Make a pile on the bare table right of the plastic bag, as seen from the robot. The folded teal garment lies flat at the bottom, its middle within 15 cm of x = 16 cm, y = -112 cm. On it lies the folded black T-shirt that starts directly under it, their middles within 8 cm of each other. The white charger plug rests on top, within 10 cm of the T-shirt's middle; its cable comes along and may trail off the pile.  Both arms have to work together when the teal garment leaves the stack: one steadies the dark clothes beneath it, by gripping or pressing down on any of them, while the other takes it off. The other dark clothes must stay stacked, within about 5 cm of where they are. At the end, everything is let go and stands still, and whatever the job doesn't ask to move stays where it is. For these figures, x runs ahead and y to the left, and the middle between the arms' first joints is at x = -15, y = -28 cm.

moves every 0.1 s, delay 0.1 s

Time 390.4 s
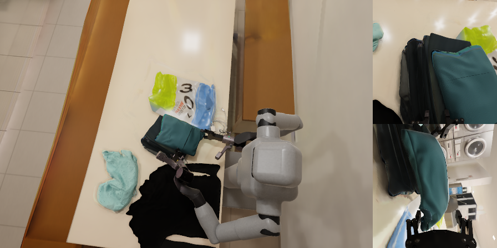C573 R524835333405511528494402519071e651785334 L478838302472576559555463575032e536792194

R505492495505499499500 L502503500
R505492496504499498500 L502503500
R504493496503499498500 L502503500
R504494497503500499500 L502503499
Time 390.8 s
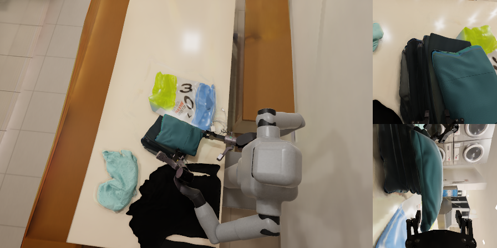C573 R526831331404510528492401511071e653782335 L478838302472576559555463575032e536792194

R504495497503500500500 L502503499
R503496497502500499500 L502503500
R503495497502500499500 L502503500
R503495497502499499500 L502503500
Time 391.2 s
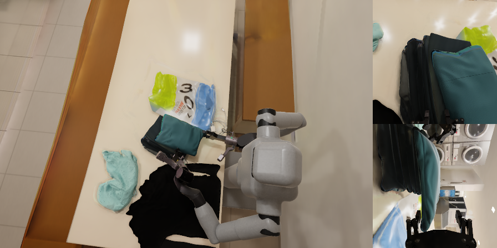C573 R526828330405510528492401507071e653781336 L478838302472576559555463575032e536792194

R503498498 L502503499
R502500498 L502503499
R502501499 L502503500
R501502499 L502503500
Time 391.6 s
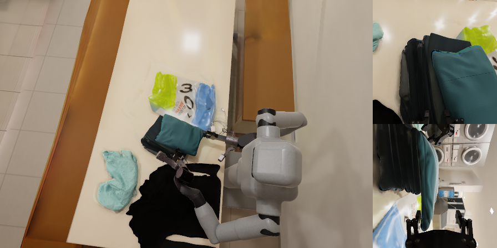C573 R527827330404510528491401505071e654780336 L478838302472576559555463575032e536792194

R501502499 L502503500
R501502499 L502503499
L502503499
L502503500
L502503500
L502503500
L502503499
R493499504502500500500 L502504499
R486498508 L502504500
R479496512 L502504500
R475495515 L502504499
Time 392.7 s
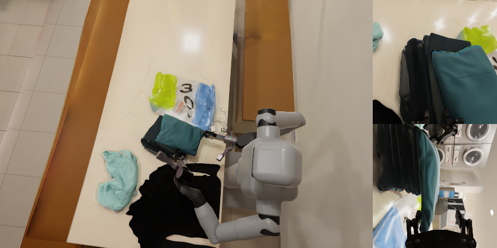C573 R524828331404511528490401504071e652782337 L478838302472576559556463575032e536792194

R477496513501500500500 L502504499
R481498510 L502504500
R488507506499501498500 L502504499
R493516504498501496500 L502504499
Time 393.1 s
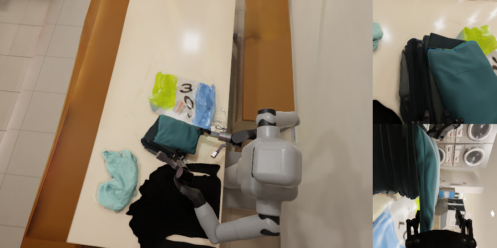C573 R516828335405512528488401504071e648787339 L478838302472576559556463574032e536792194

R489512505498500496500 L502503499
R483506506499500496500 L502503499
R482499506500500498495 L502504499
R483497505499500499495 L502504499
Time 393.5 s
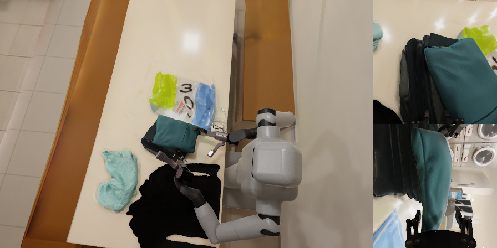C573 R511834337406520528481402506070e644790340 L478838302472576559556463574032e536792194

R490497504499500500460 L502503499
R496496502500500501460 L502503499
R499497501501500500460 L502504499
R499497501500500500465 L502504499
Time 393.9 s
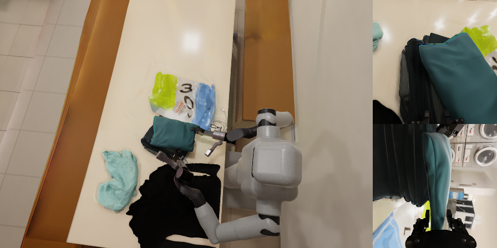C573 R508833338406521527480402507030e642792341 L478838302472576559556463574032e536792194

R499500501500500500476 L502503499
R500502500500500500480 L502503499
R500502500500500500480 L501503499
R500501500500500500480 L501502499
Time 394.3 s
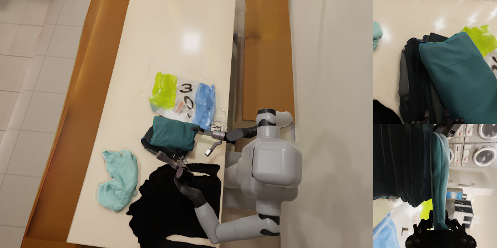C573 R508832338406520527481402506021e642792341 L478839302472576559556463574032e536792194

R495488506 L501502499
R489475512
R491476510
R490475509
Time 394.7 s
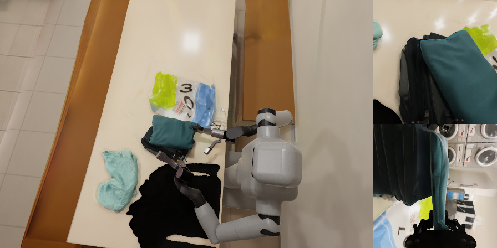C573 R506829341406522527479402507021e642792343 L479839302472576559556463574032e536792194

R490476510
R489472511
R493482506
R494484505
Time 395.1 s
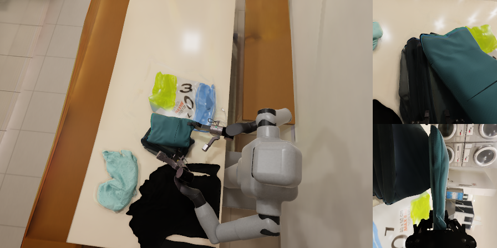C573 R503822344406522527480402507021e640791346 L479839302472576559556463574032e536792194

R494485506
R494483506
R495486504
R496487504
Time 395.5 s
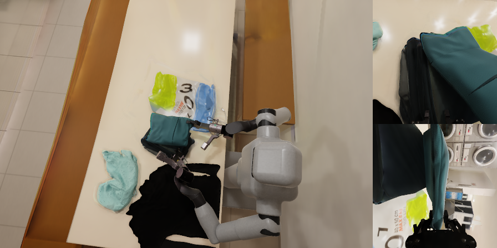C573 R501818346406522527480402507021e640791348 L479839302472576559556463574032e536792194

R496488504
R496489504
R496489504
R496489503
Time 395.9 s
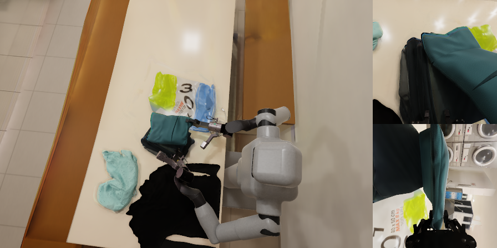C573 R500816347406522527480402507021e639791349 L479839302472576559556463574032e536792194

R497490502
R498492501
R499494501
R499495501
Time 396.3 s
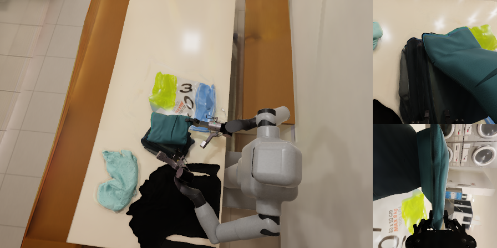C573 R500814347406521527480402507021e639791349 L479839302472576559556463574032e536792194

R499495501
R499495501
R499496500
R499497500
R499498500
hold
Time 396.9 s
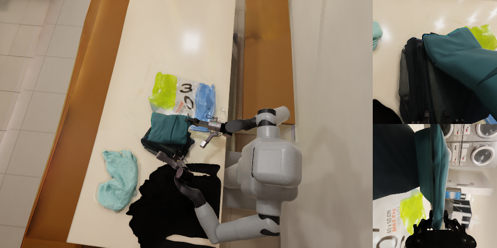C573 R499813348406520527481402506021e638792350 L479839302472576559556463574032e536792194

hold
hold
R491490506
R481481513
R477474516
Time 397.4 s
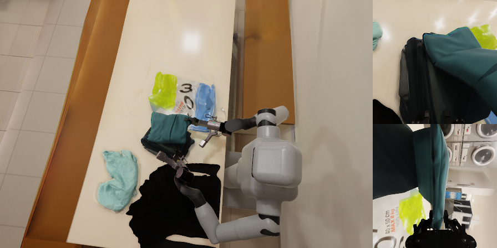C573 R497811349406521527480402507021e636792351 L479839302472576559556463574032e536792194

R477474516
R476474516501500500490
R476474516
R477472517
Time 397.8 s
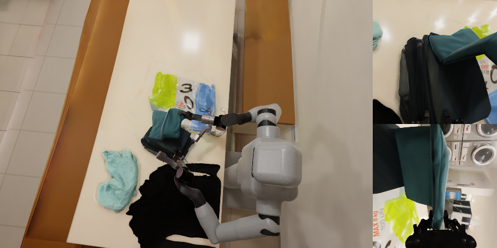C573 R488802355406522527479402506021e627796356 L479839302472576559556463574032e536792194

R478474519
R479476518
R485479523500503500490
R490480530500505499490
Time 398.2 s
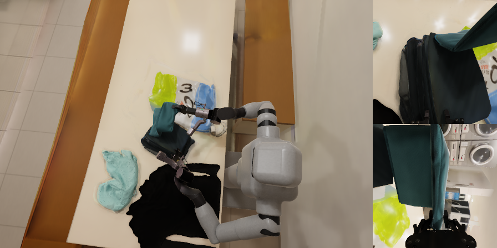C573 R480793363406522528479402506021e618797361 L479839302472576559556463574032e536792194

R494485524500504499490
R501491525500505499490
R508496531499506498490
R509497532499507499490
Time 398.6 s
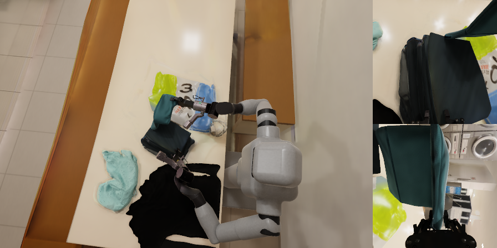C573 R479788373409524534478403508021e614797364 L479839302472576559556463574032e536792194

R511499532499507498490
R513500533499507497490
R514499535499508498490
R514500534499508498490
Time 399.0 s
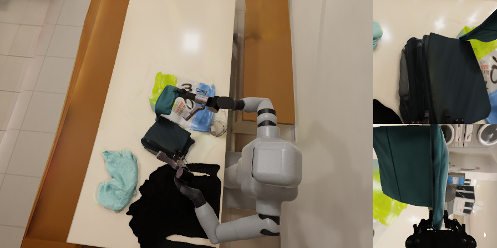C573 R483787386413526542476404512021e616795365 L479839302472576559556463574032e536792194

R515500535499508498490
R514500535499508498490
R514500535499508497490
R514500535499508497490
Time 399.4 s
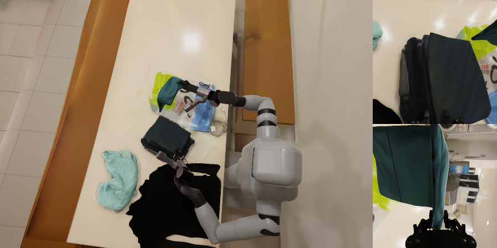C573 R489787400419530551475405516021e617794366 L479839302472576559556463574032e536792194

R514499534499508498490
R515500534499508498490 L501497500
R515500535499508498490 L501492500
R514500534498508498490 L500488500
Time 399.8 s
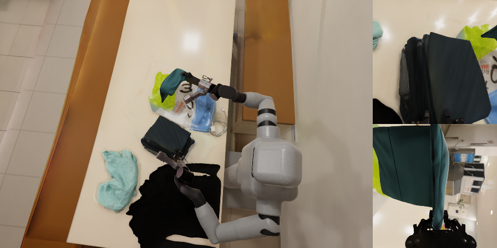C573 R495786414427533559474406521021e617793367 L479839302472577558555463575032e536792194

R515500534498508498490 L500489507
R515499535499507498490 L500491514
R515500534499507498490 L502493518
R516502533499507499490e497500501 L503495517
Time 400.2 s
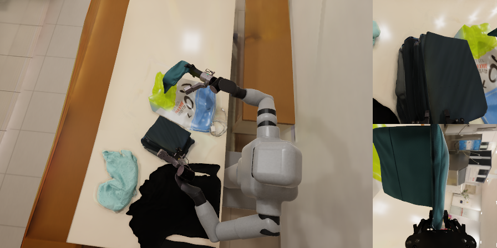C573 R501787428434536566474407525021e617791369 L481837304473577557555464575032e536792197

R516503533499507499490e497501501 L503495517
R516503533498507499490 L504495517
R516503532498507499490 L504495517
R517503533499507499490 L503495517
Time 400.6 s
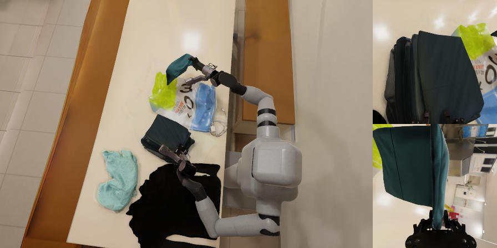C573 R507788441442539571475408530021e616791370 L483837310473577558555464575032e536793201

R517504532498507498490 L503496517
R517504532498506499490 L503495517
R517503532499506500490 L504495517
R518505532499507499490 L503495517
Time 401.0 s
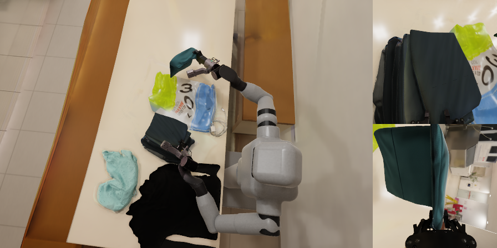C573 R514790454449541575476409534021e615790372 L485837316473577558555464575032e535794206

R517504532499506499490 L503495517
R517504533498506499490 L503495517
R518504532498506500490 L503495517
R517504531499506500490 L501487508
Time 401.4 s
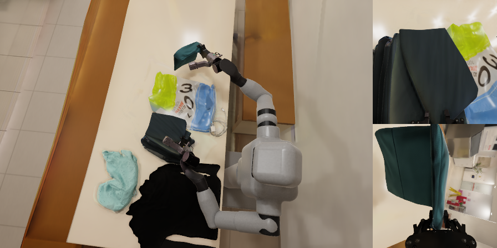C573 R521792467456544579478410538021e613788374 L488838323473577558555464575032e536794211

R518505532499507499490 L499479500
R517505532498506499490 L498476498
R517504532498506500490 L496477490502500502500
R518504532499506500490 L495478483502501503500
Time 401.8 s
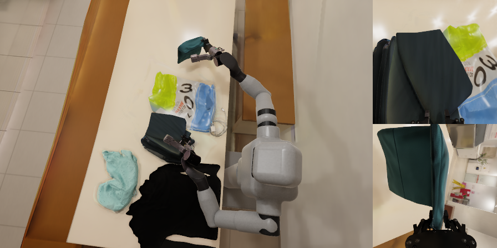C573 R528794479464546581481411542021e611786377 L489832322473577558556464575032e535794211

R517504531499506499490 L494479479502501504500
R517504531498506499490 L494482474503502505500
R516504531498506499490 L494485469504502507500
R517505531499506500490 L492487466503502507500
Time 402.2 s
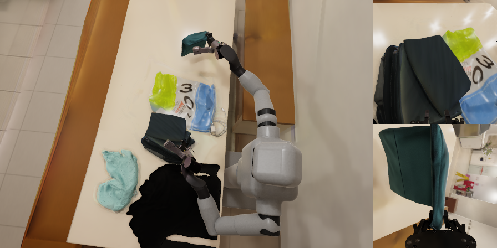C573 R535796492472548583483412545021e607782381 L488826313470574561560465572032e536793201

R516505531499506500490 L494487467503502507500
R517506531498506499490 L492486466503502508500
R516504531498506499490 L494487467503502507500
R516505527498506499490 L493486466503502507500
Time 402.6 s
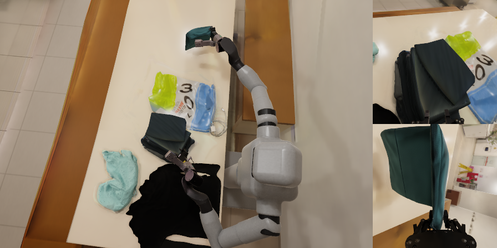C573 R542799505479550584486413548021e602777385 L486823299466569564566469568032e539791185

R515507524499505500490 L493486466503502508500
R513507521499504500490 L493487467503502507500
R510516506499503500490 L496491481502501504500
R506521492 L495494493
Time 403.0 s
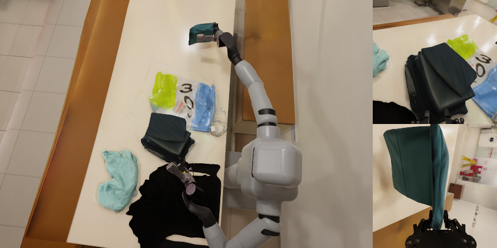C573 R548802514485551585489414550021e597773388 L484820286463564568571473565032e544786171

R506529480 L498493502
R507529476 L498494502
R507527477 L497494501
R507527476 L497494501
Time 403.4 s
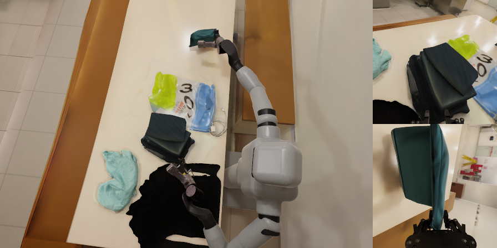C573 R550811507486551585490414550021e602780383 L484819285462563568571473565032e544785170

R507526475 L498495501
R507527474 L499496501
R507527473 L499498501
R507526472499500499490
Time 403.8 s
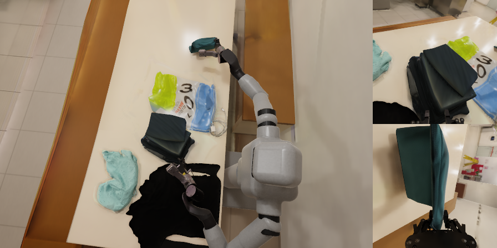C573 R552821497486551585490414550021e608788376 L484818286462563568571473565032e544785170

R507525473e517511484
R508520471498500500490
R509518468496500499490
R509516468496500499490
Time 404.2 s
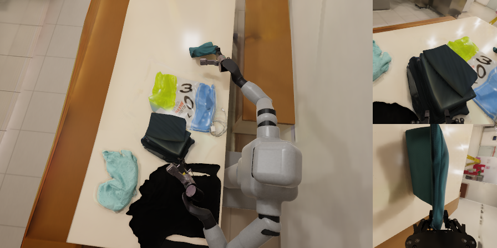C573 R554829485486553584490415552021e615793368 L484818286462562568571473565032e544785170

R509516468497500499490
R509517466497500499490
R509516467496500499490
R507522472
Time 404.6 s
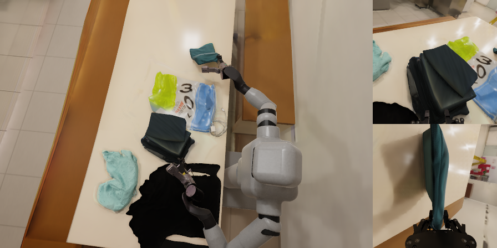C573 R557835472487556582489417555021e621796361 L484818286462562568571473565032e544785170

R506527477
R505525481
R504523488
R502521493
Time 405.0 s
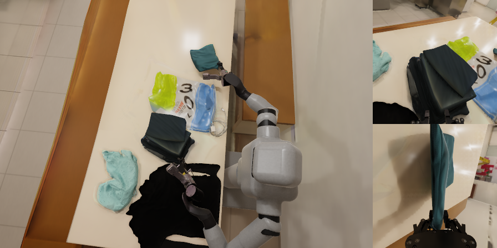C573 R559843464487557581489418556021e624798354 L484818286462562568571473565032e544785170

R502522494
R501518495
R501515496
R501510497
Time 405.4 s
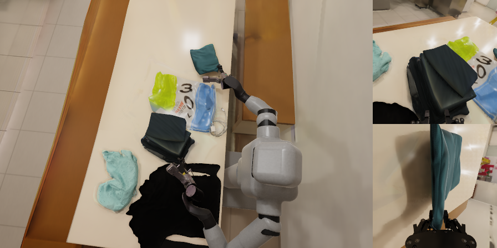C573 R560850463487557581489418556021e623800352 L484818286462562568571473565032e544785170

R501509497
R501509498
R501510498
R500510498
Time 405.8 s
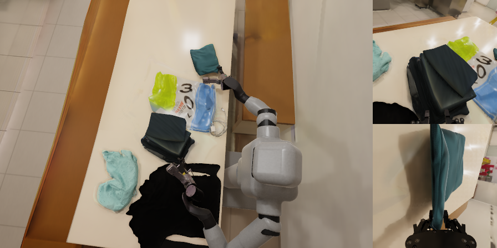C573 R560852463487557581489418556021e622801351 L484818286462562568571473565032e544785170

R500510498
R500508498
R501505498
R501504498
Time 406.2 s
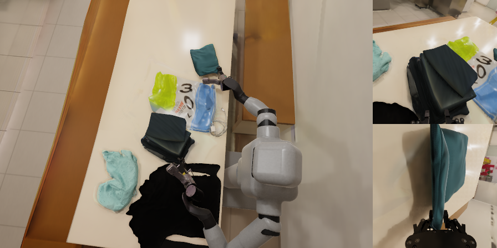C573 R560854463487557581489418556021e621801351 L484818286462562568571473565032e544785170

R501504498
R501503498
R501503498
R501503498
R500503498
R500503499
R501502499
R501502499500500500535
R500502499500500500535
R500500500500500500529
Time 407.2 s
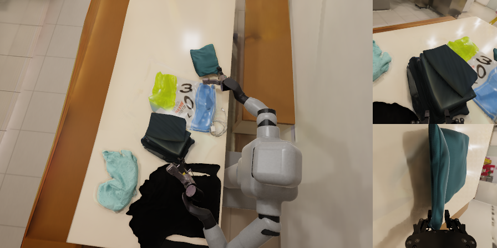C573 R560856462487558581489418557036e621801351 L484818286462562568571473565032e544785170

R499497502501500500509
R499497502
R500497502
R500498501
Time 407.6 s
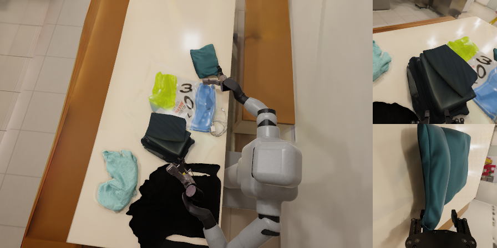C573 R560856462487558580489418557054e621801351 L484818286462562568571473565032e544785170

R499498501
R502497488
R504496475
R506497467
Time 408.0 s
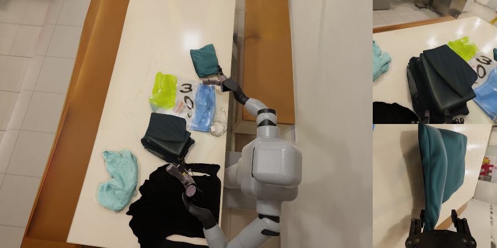C573 R560854459487557581489418556054e623801349 L484818286462562568571473565032e544785170

R506494467
R504479471
R502467473
R499462476500497501500
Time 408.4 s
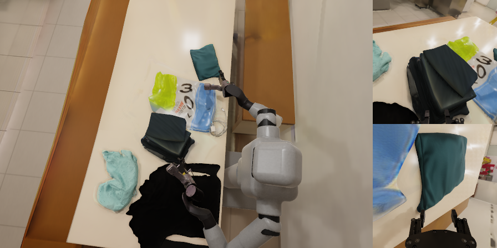C573 R562847447487557581489418556054e630800342 L484818286462562568571473565032e544785170

R499466476500495501500
R499475477501491502500
R497483477501487504500
R500488476501486504500
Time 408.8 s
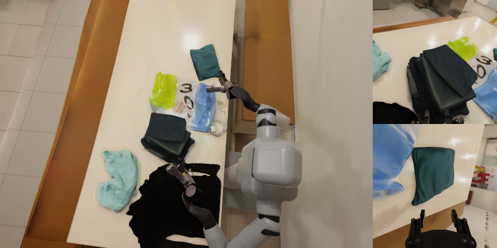C573 R559834437476556579485417554054e640795338 L484818286462562568571473565032e544785170

R500488477502486504500
R498491476502486504500
R496491475501486504500
R492494472501486504500e521477491
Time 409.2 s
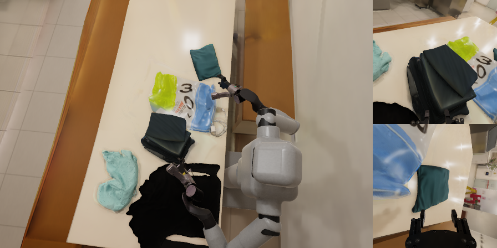C573 R556829427455551573480414548054e648788330 L484818286462562568571473565032e544785170

R489495471503486504500e519477496
R493501479501491501500
R491503480501493501500
R483501473502491502500
